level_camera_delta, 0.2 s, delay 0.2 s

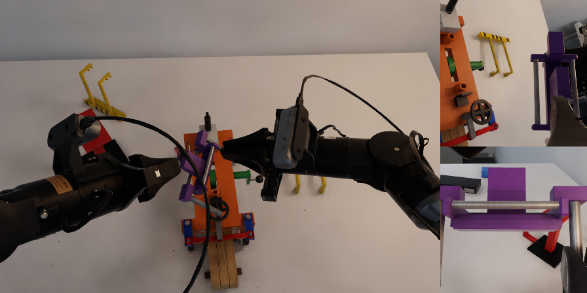R 16 513 320, -94 26 23, 22 -8 97, 7. L -75 456 255, 66 50 56, 69 -69 -20, 27. Camera 813, 0 84 54, 100 0 0

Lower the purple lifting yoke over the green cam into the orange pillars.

R500500500500500500493 L509510514500501499499
